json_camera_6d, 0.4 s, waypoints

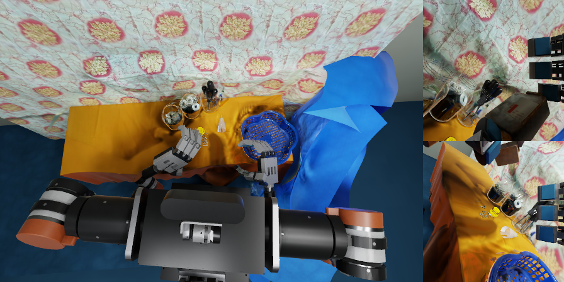R 134 87 1036, -76 -3 65, -38 83 -41, 80, tips -101 -52 144, -125 -149 145, -98 -166 142, -70 -182 139. L -113 -5 1040, 6 -80 60, 35 -54 -76, 61, tips -101 55 141, -118 145 144, -79 142 138, -49 153 132. Camera 1238, 0 -31 -95
{"right": {"position": [0.134, 0.087, 1.036], "rotation": [0.532, 0.555, 0.639, -0.379, 0.832, -0.407], "gripper": 0.080, "thumb": [-0.101, -0.052, 0.144], "index": [-0.125, -0.149, 0.145], "middle": [-0.098, -0.166, 0.142], "ring": [-0.070, -0.182, 0.139]}, "left": {"position": [-0.113, -0.005, 1.040], "rotation": [-0.936, -0.253, -0.245, 0.347, -0.543, -0.765], "gripper": 0.061, "thumb": [-0.101, 0.055, 0.141], "index": [-0.118, 0.145, 0.144], "middle": [-0.079, 0.142, 0.138], "ring": [-0.049, 0.153, 0.132]}}

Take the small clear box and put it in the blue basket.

{"right": {"position": [0.001, 0.007, 1.067], "rotation": [0.518, 0.577, 0.631, -0.095, 0.772, -0.628], "gripper": 0.082, "thumb": [-0.100, -0.052, 0.143], "index": [-0.125, -0.149, 0.145], "middle": [-0.098, -0.166, 0.142], "ring": [-0.070, -0.182, 0.139]}, "left": {"position": [-0.113, -0.005, 1.039], "rotation": [-0.936, -0.253, -0.245, 0.347, -0.544, -0.764], "gripper": 0.060, "thumb": [-0.101, 0.054, 0.141], "index": [-0.118, 0.145, 0.144], "middle": [-0.079, 0.143, 0.138], "ring": [-0.050, 0.153, 0.132]}}
